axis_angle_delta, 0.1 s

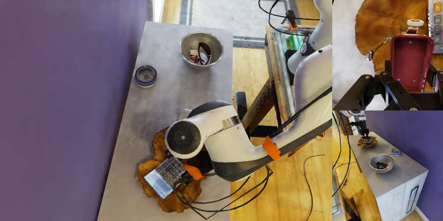R 480 389 108, -8 -29 -95, 81 54 -23, 51. Camera 531 664 899, 3 -45 -89, -100 -8 0

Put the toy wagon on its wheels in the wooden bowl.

position: -0.5 -0.1 -2.0; rotation: -0.56 0.83 0.01 1.1; gripper: 1.0
